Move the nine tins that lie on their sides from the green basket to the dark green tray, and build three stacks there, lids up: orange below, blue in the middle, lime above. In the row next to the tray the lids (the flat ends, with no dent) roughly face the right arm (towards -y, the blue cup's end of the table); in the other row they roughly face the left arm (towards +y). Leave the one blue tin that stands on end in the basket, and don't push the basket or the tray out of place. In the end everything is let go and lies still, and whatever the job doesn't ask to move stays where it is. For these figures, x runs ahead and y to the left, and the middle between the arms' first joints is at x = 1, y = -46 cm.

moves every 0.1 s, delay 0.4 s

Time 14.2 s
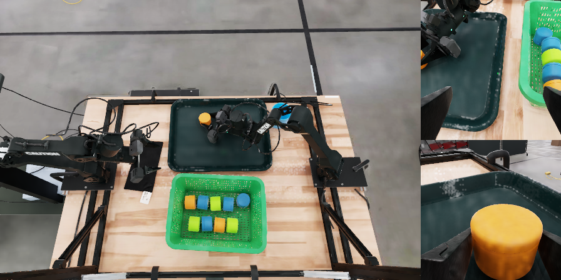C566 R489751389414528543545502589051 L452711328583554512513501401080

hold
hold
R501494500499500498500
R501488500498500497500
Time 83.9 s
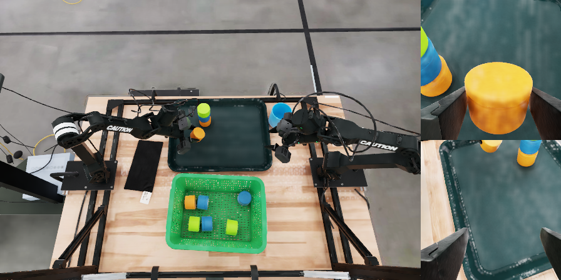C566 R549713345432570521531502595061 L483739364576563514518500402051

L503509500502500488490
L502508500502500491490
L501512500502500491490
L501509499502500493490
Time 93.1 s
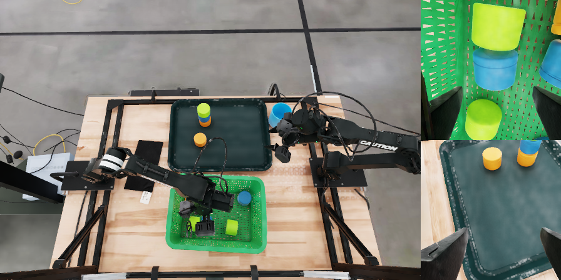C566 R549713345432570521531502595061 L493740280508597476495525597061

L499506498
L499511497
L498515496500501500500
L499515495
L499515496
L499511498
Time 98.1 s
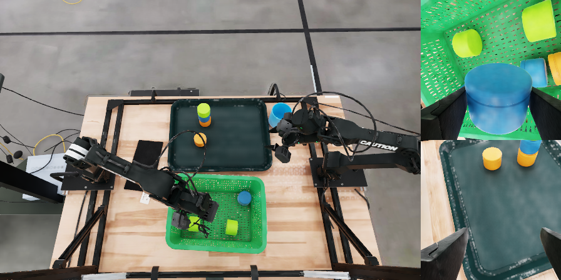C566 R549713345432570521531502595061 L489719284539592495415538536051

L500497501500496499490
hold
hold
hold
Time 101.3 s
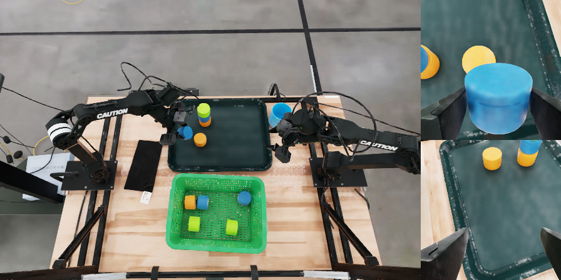C566 R549713345432570521531502595061 L471728360553584489481499402051

L513505503496500479490
L512506502496500480490
L512507502496500480490
L511509502495501480490
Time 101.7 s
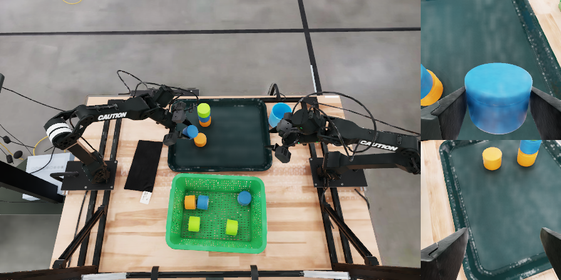C566 R549713345432570521531502595061 L477729362573566486482499402051

L510510502496501479490
L507511501496500479490
L505512501496500480490
L503513501497500486490
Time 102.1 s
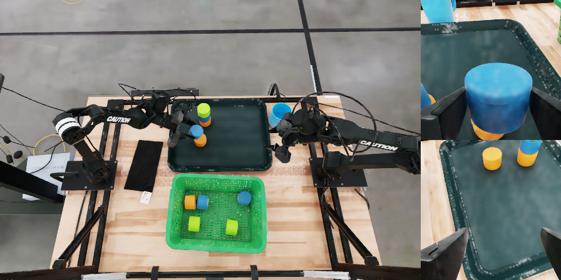C566 R549713345432570521531502595061 L483732363589542483482499402051

L502514500498500491490
L501512500499500496490
L500510500
L500507500
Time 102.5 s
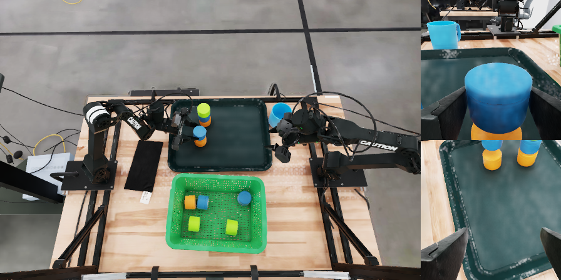C566 R549713345432570521531502595061 L486736364597514482482499402051

L500506500
L500503500500500500514
L500501500500500500512
L501501500500500500509
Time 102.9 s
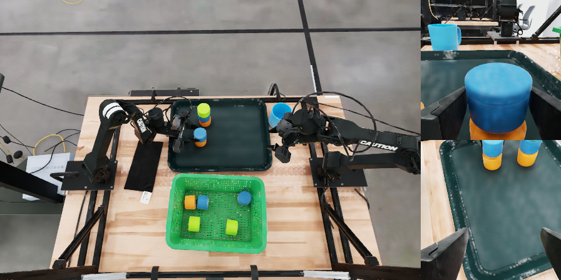C566 R549713345432570521531502595061 L486740364598509482483498402051

hold
hold
hold
L499494500500500502500
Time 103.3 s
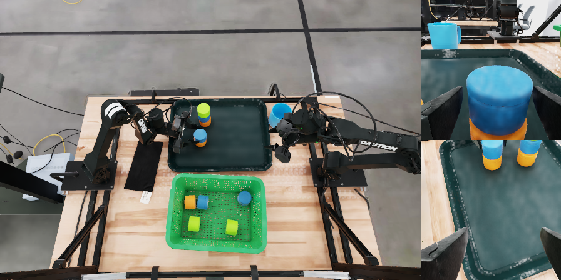C566 R549713345432570521531502595061 L486741364598509482483498402061

L499489500501500503500
L499491500
L498492500502500509500
L498489500503500516500
L498493500502500513500
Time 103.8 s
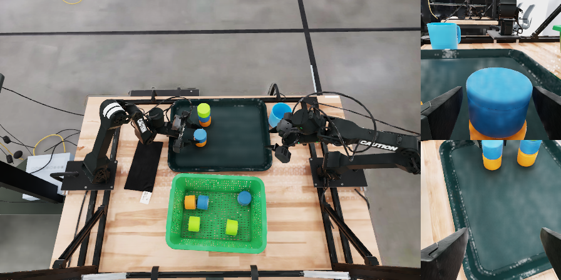C566 R549713345432570521531502595061 L486741364598509482482498402061

L497491501502500512500
L495489501503500515500
L496493500503501512500
L495494501503500512500
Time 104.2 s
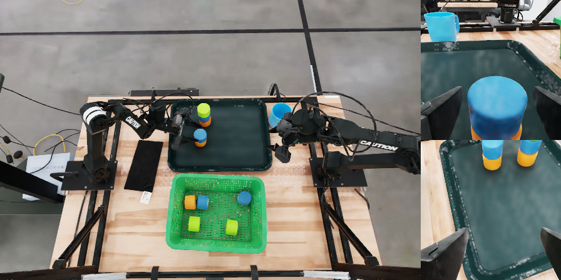C566 R549713345432570521531502595061 L485737364596522482482498402061

L492491502503500516500
L494492501502500512500
L498497501501500504500
hold
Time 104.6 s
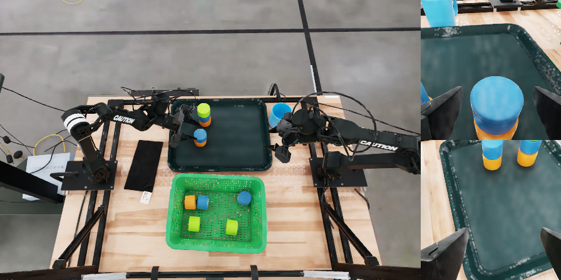C566 R549713345432570521531502595061 L484733364590541483482498402061

hold
hold
hold
L502500496499500501500
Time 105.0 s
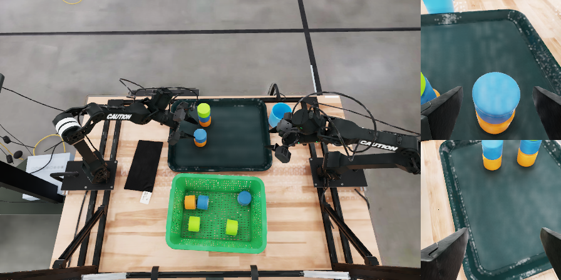C566 R549713345432570521531502595061 L482732364584552484482498402061

L508498487496501503500
L516496473493502506500
L521494460490503510500
L523492447489503514500
L521491436489503517500
L516488427490503518500
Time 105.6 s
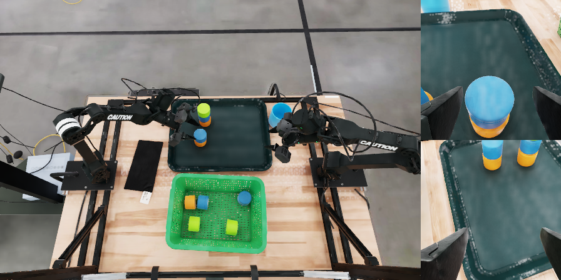C566 R549713345432570521531502595061 L484731361582554481481495402061

L507486421492503519500
L499484420494502519500
L491483424496501519500
L484483430498501517500
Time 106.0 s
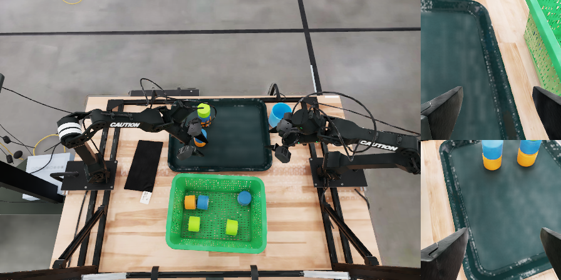C566 R549713345432570521531502595061 L492728339569566469480477405061

L479484439500501514500
L478487450502501512500
L482489465502500509500
L489493481501500505500
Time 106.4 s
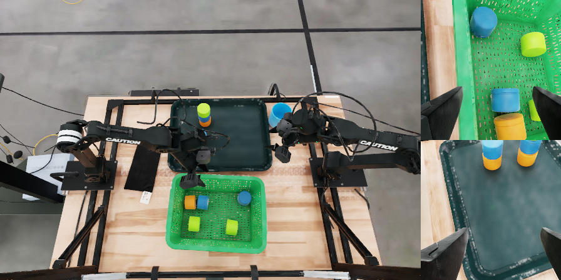C566 R549713345432570521531502595061 L492722307549579463484466407061

L495498493
L499499499
hold
hold
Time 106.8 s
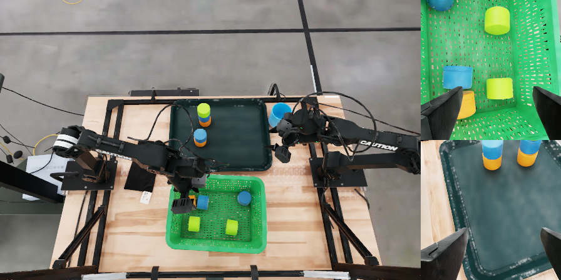C566 R549713345432570521531502595061 L484717289536586464488466407061

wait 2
L500514493502501504500
L499546479506502514500
L494571468510504522500
L491563473510503519500
L494530487505501509500
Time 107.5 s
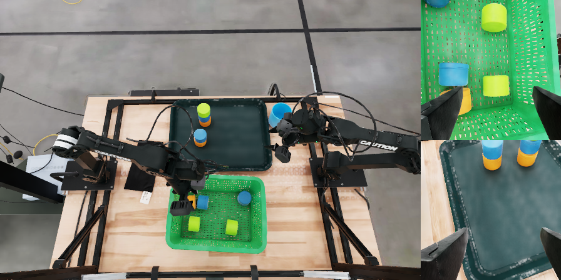C566 R549713345432570521531502595061 L484716289535586464489466407061

L500506498
hold
hold
hold
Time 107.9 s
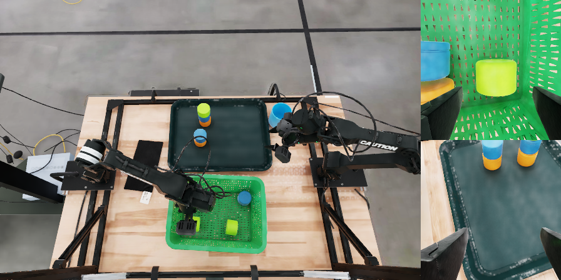C566 R549713345432570521531502595061 L481738279513595473491474404061

hold
L500506497
L499512496
L498515496
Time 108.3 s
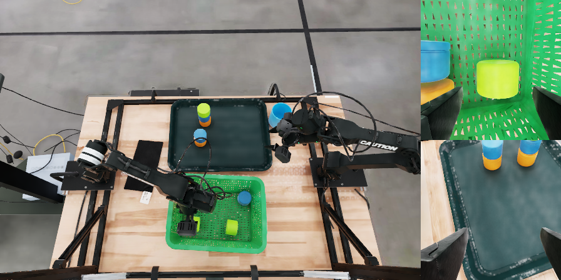C566 R549713345432570521531502595061 L481739279512596474492475403061

L499516496
L500515497
L500510498
L499510499
L499513498
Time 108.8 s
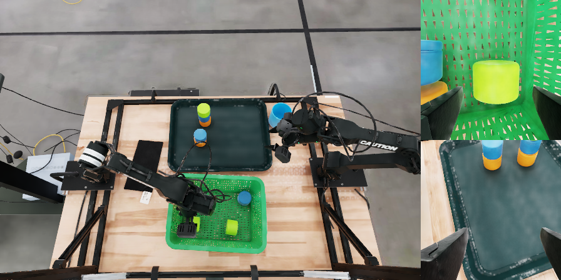C566 R549713345432570521531502595061 L481743277512596474492475404061

L499513497
L499510498
L499509498
L500507499
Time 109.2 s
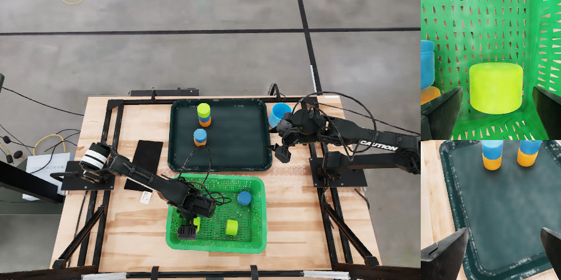C566 R549713345432570521531502595061 L481747276512596474492474404061

L499506500
L500502500500500500476
L499501501500500500476
L499501500500500500485
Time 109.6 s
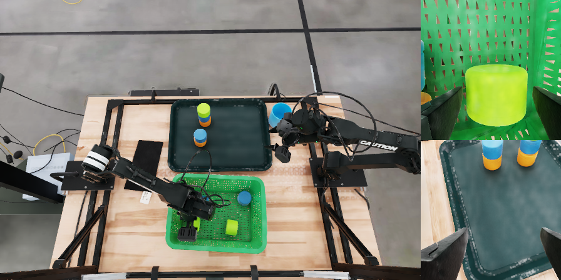C566 R549713345432570521531502595061 L480752275512596474492475404061

L500500501500500500488
L500500501500500500488
L500501501500500500488
L500495502
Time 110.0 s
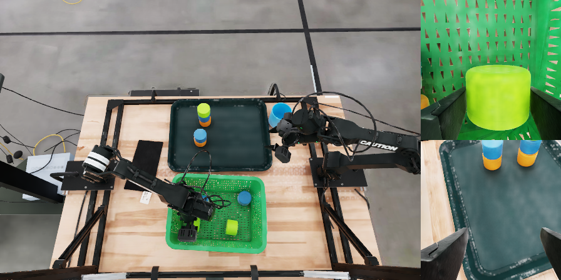C566 R549713345432570521531502595061 L480753275512596474492474404051

L500489503
L501485504
L501484503
L501485504
L502484504
